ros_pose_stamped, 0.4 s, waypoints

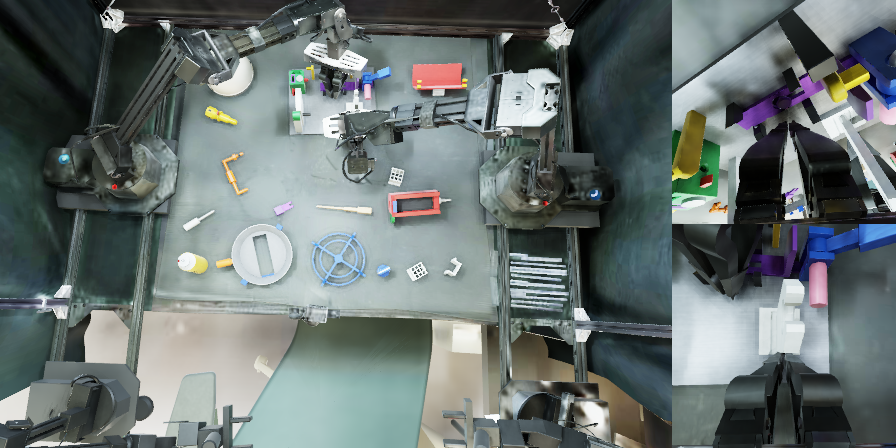R 158 -67 26, 42 -6 -90, 7 -99 10, 0. L 229 -7 19, -37 -3 -93, -37 -91 18, 0. Camera -291 -28 1016, 18 0 -98, 4 -100 0
right_pose: {position: {x: 0.1581, y: -0.0673, z: 0.0259}, orientation: {x: 0.974, y: 0.047, z: 0.216, w: 0.041}}
right_gripper: {position: 0.0000}
left_pose: {position: {x: 0.2295, y: -0.0069, z: 0.0195}, orientation: {x: 0.962, y: -0.201, z: -0.179, w: 0.055}}
left_gripper: {position: 0.0000}

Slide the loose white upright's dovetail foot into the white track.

right_pose: {position: {x: 0.1661, y: -0.0649, z: 0.0218}, orientation: {x: 0.974, y: 0.041, z: 0.218, w: 0.043}}
left_pose: {position: {x: 0.2265, y: -0.0032, z: 0.0092}, orientation: {x: 0.960, y: -0.203, z: -0.186, w: 0.043}}
